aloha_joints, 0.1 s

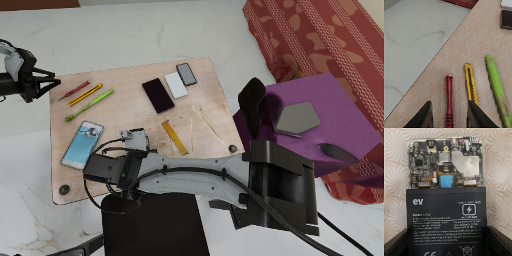R joints 65 116 77 -40 23 64, 229 33 31, 42 0 -91, -1 -100 0, 62. L joints 7 127 92 -22 52 50, 521 244 97, 43 -74 -51, -86 -51 1, 30. Camera 91 -22 614, 33 -21 -92, -25 -96 12
[0.131, 2.213, 1.603, -0.391, 0.911, 0.874, 0.31, 1.142, 2.027, 1.350, -0.706, 0.394, 1.112, 0.63]

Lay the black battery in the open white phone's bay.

[0.131, 2.213, 1.603, -0.391, 0.911, 0.874, 0.32, 1.153, 2.027, 1.289, -0.618, 0.439, 1.096, 0.57]
